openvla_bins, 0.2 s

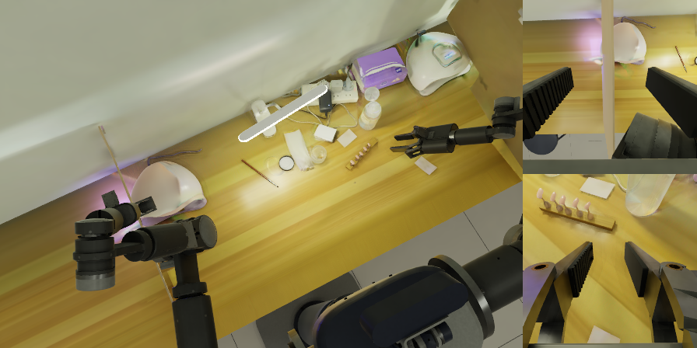R 437 -98 1477, -60 3 80, 39 -86 33, 36. L -301 91 1028, -14 3 99, 91 -40 14, 75. Camera 1429, -1 -30 -95

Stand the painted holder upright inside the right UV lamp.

125 130 125 133 115 122 129 128 128 128 128 128 128 255
